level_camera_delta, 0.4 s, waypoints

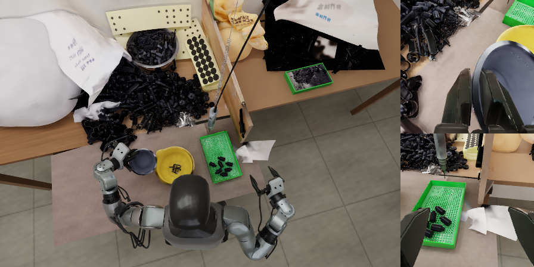R 266 913 153, -39 29 88, 92 3 40, 82. L -262 931 247, 58 56 59, 73 -4 -68, 8. Camera 1108, 1 94 34, 100 -1 0

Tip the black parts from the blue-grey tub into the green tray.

L459528488483482494492
